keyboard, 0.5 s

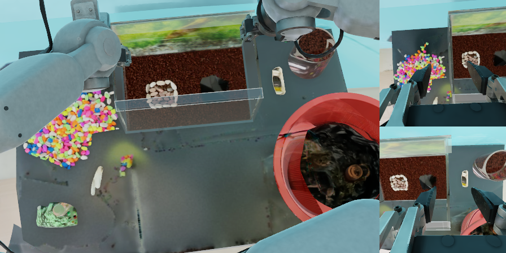R 147 1081 449, -1 99 14, 100 0 7, 54. L -167 1084 400, -5 96 27, 99 2 11, 54. Camera 1338, 0 97 24, 100 0 0

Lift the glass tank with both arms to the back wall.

R> d2 r25 s24 i5 j1 L> d3 r25 s24 i5
